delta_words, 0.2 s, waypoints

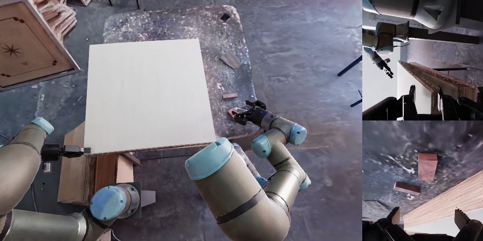R 283 903 394, -47 61 64, -80 0 -59, 88. L -427 908 177, 93 36 10, -35 93 -6, 36. Camera 1012, 0 94 34, 100 0 0

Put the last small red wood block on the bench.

R right 0 tipaway 0 L left 2 down 1 tipleft 5 open 5
